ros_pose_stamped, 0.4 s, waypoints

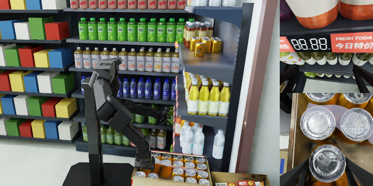R 402 -517 -543, 4 49 -87, 100 -9 -1, 63. L 615 276 -644, 85 9 -51, 0 -98 -18, 99. Base. Camera 406 -1656 324, -3 94 -34, 100 3 0
right_pose: {position: {x: 0.4015, y: -0.5175, z: -0.5433}, orientation: {x: -0.716, y: -0.651, z: -0.184, w: 0.171}}
right_gripper: {position: 0.0625}
left_pose: {position: {x: 0.6152, y: 0.2756, z: -0.6440}, orientation: {x: -0.868, y: 0.043, z: -0.488, w: 0.077}}
left_gripper: {position: 0.0994}
base: {forward: 0.0000, left: 0.0000, turn_left: 0.000}

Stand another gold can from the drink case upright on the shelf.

right_pose: {position: {x: 0.4081, y: -0.5354, z: -0.5338}, orientation: {x: -0.730, y: -0.641, z: -0.169, w: 0.167}}
right_gripper: {position: 0.0215}
left_pose: {position: {x: 0.6152, y: 0.2758, z: -0.6439}, orientation: {x: -0.869, y: 0.043, z: -0.487, w: 0.078}}
left_gripper: {position: 0.0992}
